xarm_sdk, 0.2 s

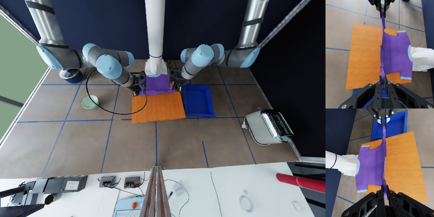R 471 -118 282, -32 20 -93, 95 6 -32, 12. L 457 126 283, -19 -23 -95, -98 -6 21, 12. Camera 861 -1 815, -41 7 -91, 5 100 5
right.set_servo_cartesian([470.6, -117.5, 282.4, -161.0, -11.8, 89.6])
right.set_gripper_position(113)
left.set_servo_cartesian([457.2, 126.5, 283.3, 167.5, -12.2, -83.8])
left.set_gripper_position(113)

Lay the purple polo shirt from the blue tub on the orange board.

right.set_servo_cartesian([489.3, -116.4, 269.9, -160.8, -11.9, 89.5])
right.set_gripper_position(3)
left.set_servo_cartesian([475.9, 127.0, 269.9, 167.6, -12.4, -83.8])
left.set_gripper_position(0)
